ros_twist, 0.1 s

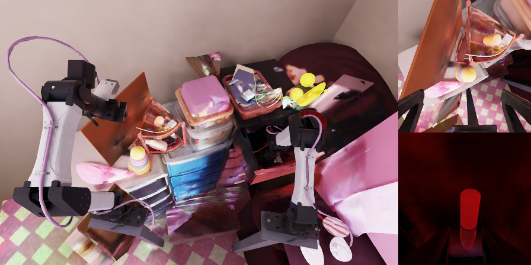R 342 -316 14, -6 15 -99, -96 -28 2, 35. L 282 347 515, 46 -5 -89, -14 -99 -2, 90. Camera -149 28 1092, 54 1 -84, 6 -100 2

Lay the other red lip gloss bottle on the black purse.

right_twist: {linear: {x: 0.000, y: 0.000, z: 0.000}, angular: {x: 0.00, y: 0.00, z: 0.00}}
right_gripper: {position: 0.008}
left_twist: {linear: {x: 0.000, y: 0.000, z: 0.000}, angular: {x: 0.00, y: 0.00, z: 0.00}}
left_gripper: {position: 0.090}
